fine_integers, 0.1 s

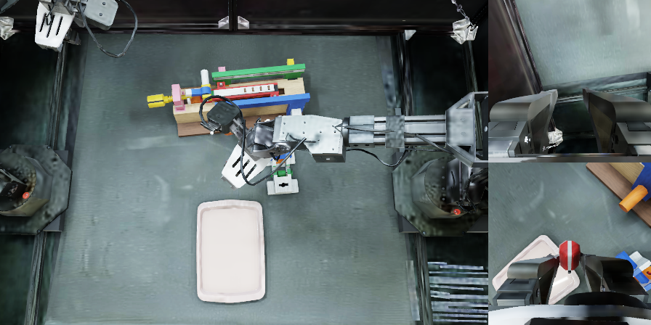R 27 -10 136, -2 37 -93, 77 -59 -26, 23. L 283 306 229, 9 -6 -99, -97 21 -10, 29. Camera -180 -17 993, 25 -1 -97, 1 -100 1
2708,-978,13649,-25120,-11850,-2007,2317,28306,30627,22892,-19534,24128,-1543,2889

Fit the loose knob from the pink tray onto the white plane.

3861,-1812,14102,-24658,-12040,-2853,0,28304,30624,22886,-19522,24135,-1554,2986
